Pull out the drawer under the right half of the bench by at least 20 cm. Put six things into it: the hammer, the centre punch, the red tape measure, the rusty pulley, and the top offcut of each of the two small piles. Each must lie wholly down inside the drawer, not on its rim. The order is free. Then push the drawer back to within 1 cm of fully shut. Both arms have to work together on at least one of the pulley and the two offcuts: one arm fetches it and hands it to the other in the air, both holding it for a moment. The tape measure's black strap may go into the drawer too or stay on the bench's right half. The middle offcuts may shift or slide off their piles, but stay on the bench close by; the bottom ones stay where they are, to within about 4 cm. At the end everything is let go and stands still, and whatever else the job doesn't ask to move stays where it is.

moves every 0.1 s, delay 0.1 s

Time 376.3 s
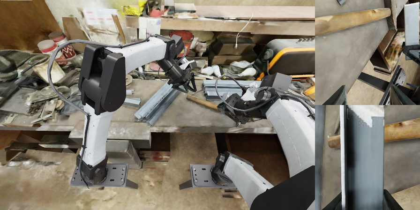C554 R574612329482582554576546455035 L534605348563574477552437442046

R549515456489478486490 L438495497534532515506
R547518451490476486490 L435495500534531515506
R543521448491475486490 L435498501534530517500
R541522447492475487490 L437500502534530517500
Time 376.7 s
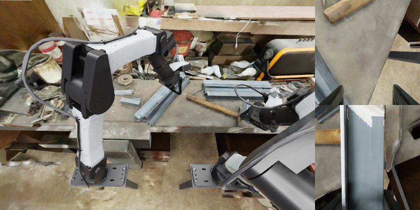C554 R596616316492589544588527461035 L517605348547588488538468413051

R540523448493475488490 L438501504534530517500
R540524449493476488490 L439500508535531516500
R539531454494477489490 L434502514536530516500
R539538458496478489490 L430504517536530515500
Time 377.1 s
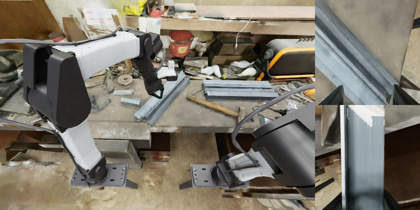C554 R614623299500593536596510474035 L497607347531595506514501401051

R532552469497481491490 L430508520531526513505
R526562478498484493490 L434511522526522511505
R514572491499488496490 L446512522519517508500
R503580499501492500490 L456513519513514505500
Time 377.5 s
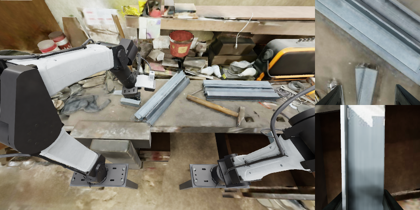C554 R627643290504595532599499489035 L472614351521595524494526404056

R497581503501495501490 L470509515509511503500
R498578504 L480505511506509501500
R498569504 L492502505504507499500
R496562504 L499500501502505498500
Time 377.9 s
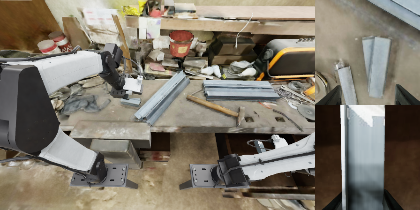C554 R628665290503595532600499492035 L464616355520594529488532406056

R492550504 L503500498500504498500
R489542504502500502490 L504499497499503498500
R486533503502500503490 L504498497499503498500
R484528503502500505490 L504499496499502498500
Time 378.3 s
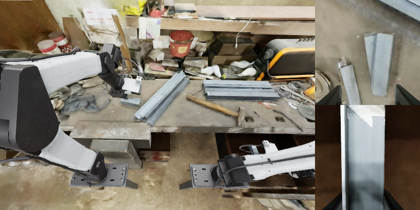C554 R631679290507595532600495492035 L464616355520593530486533407056

R483519503502500505490 L503499497499502498500
R482512503502500506490 L502499497
R480507503502500507521 L501499497
R477507503502500508521 L500499497
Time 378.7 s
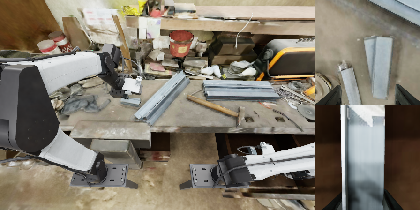C554 R632681290509594532599493492037 L465616355522593529485533407056

R476507503502500509518 L499499498
R474507503502500509500
R475507502502500509500
R477506502502500508500
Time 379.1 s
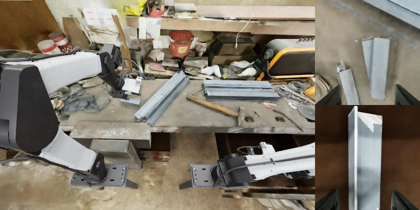C554 R630682290508594533600495492055 L465616354522593528485532406056

R484504502501500506500
R491501502501500504500
R496500501
hold
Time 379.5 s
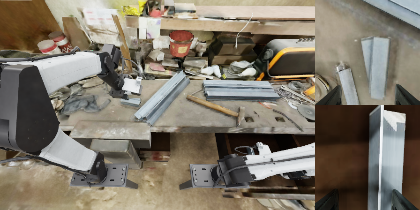C554 R626683291503594534600500492055 L465616354522593528485532406056

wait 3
R500490500
R500480500
R500462500 L501507501
R504446500 L501514501
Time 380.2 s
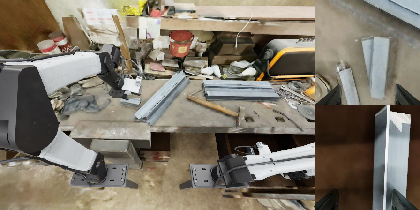C554 R625680291500594534600503492055 L465616354522593528485532406056

R507430500 L502526501
R504423500 L503537500
R496421505500505500500 L503539501
R493420510501510501500 L504538503
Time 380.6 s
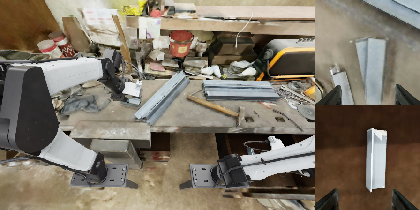C554 R628658291505594534600498491055 L465623353522593528485532406056

R488425521502520502500 L503531505
R486429530502529502500 L503525505
R485438536503538502500 L503518505
R487445535502544501500 L502514503
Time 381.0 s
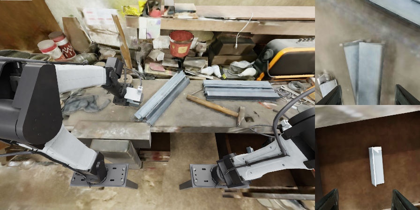C554 R622635302511593536597499474055 L465629354523593530485533407056

R489456531502549500500 L502512501
R491463529501552499500 L502512499
R494469527501554496500 L502513497
R496472526501555494500 L501513497497500501500
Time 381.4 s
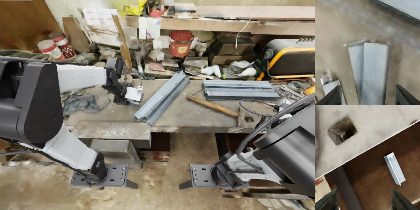C554 R612625314518594529581503441055 L465629355523592531485535407056

R498474524502556491500 L501511497497500501500
R499475524503557489500 L501506498
R499479523503557488500 L500502499500500500460
R498484523503557488500 L499501500500500500460
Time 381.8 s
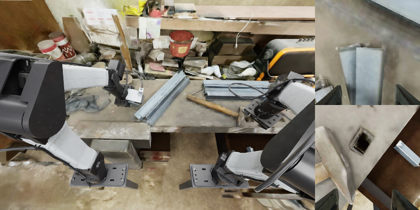C554 R603622326530594513544499410055 L466632354523593528485532407032

R496488521503556487500 L499500500500500500463
R494488521503556486500 L499500500500500500475
R494488520504553486500 L499500500500500500475
R493489519504550486500 L499500500500500500475
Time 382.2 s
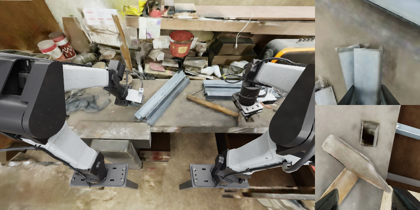C554 R597623335536593497505495400055 L466632354523593528485532407026

R495489514503544487500
R495490511502539487500
R498489507502531488500
R500489505501525489500
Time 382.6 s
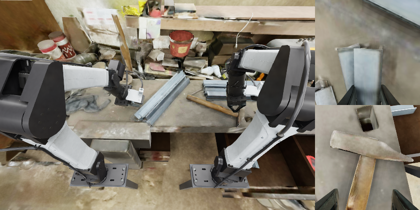C554 R591623341536592483468495406055 L466632354523593528485532407026

R504489501501517490500
R508489500501510491500
R509490498501505492500
R509490500501502492500
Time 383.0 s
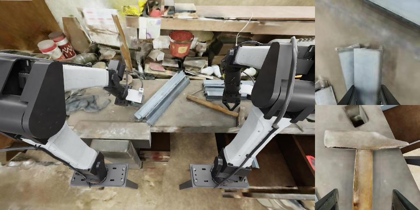C554 R590623341536591478455496411055 L466632354523593528485532407026

R510490501501501492500
R510490502501500492500
R509491502501500493500
R507492502501499495500
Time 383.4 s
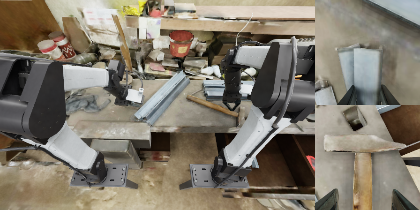C554 R591622341539589478454498411055 L466632354523593528485532407026

R505495501501499497500
R503496501
R501497501
R500498501
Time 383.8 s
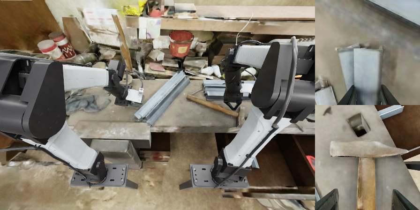C554 R592621341542588478454499411055 L466632354523593528485532407026

R500498501
R499498501
R499498501
hold
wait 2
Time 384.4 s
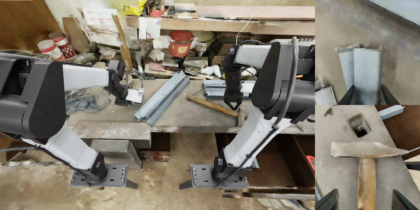C554 R592620341542588479454500411055 L466632354523593528485532407026

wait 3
R502508499 L500492500
R504516497 L500484500
R507529494 L502470500500500497490
R509540492 L505455502501500494490
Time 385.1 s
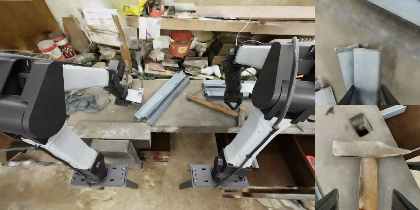C554 R592623341542588479455500411055 L466632353522594525484529406026

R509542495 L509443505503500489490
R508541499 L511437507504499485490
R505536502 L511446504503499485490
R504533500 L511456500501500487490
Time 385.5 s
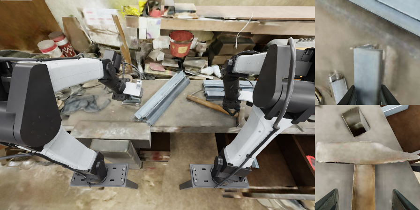C554 R594632339542589481455501411055 L467619354531591527488532406025

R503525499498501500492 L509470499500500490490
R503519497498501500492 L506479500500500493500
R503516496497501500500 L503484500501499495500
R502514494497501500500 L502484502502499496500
